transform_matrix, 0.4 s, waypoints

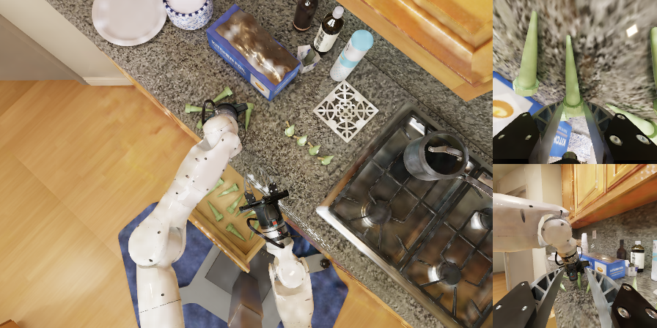R 484 275 158, 63 77 12, 78 -63 -3, 40. L 660 479 23, 49 32 -81, -75 63 -20, 30. Camera 397 250 952, 13 7 -99, 51 -86 0
right matrix: -0.052 0.777 0.627 0.484 -0.109 -0.628 0.770 0.275 0.993 -0.028 0.117 0.158; gripper: 0.040
left matrix: -0.444 -0.750 0.490 0.660 -0.707 0.629 0.323 0.479 -0.550 -0.203 -0.810 0.023; gripper: 0.030

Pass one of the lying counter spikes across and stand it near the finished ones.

right matrix: 0.013 0.767 0.642 0.479 -0.139 -0.634 0.760 0.300 0.990 -0.099 0.099 0.159; gripper: 0.039
left matrix: -0.430 -0.761 0.486 0.655 -0.741 0.605 0.292 0.477 -0.516 -0.234 -0.824 0.029; gripper: 0.000
